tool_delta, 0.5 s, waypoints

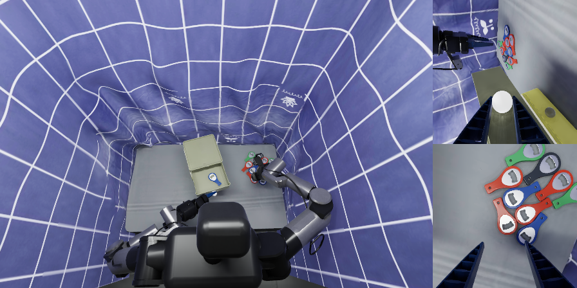R 284 1237 408, -9 97 22, 93 0 37, 59. L 6 1175 286, 75 38 54, -38 92 -11, 27. Camera 1351, 2 89 46, 100 -2 0

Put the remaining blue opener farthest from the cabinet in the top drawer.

R463554560497496510499 L500500500500500500473
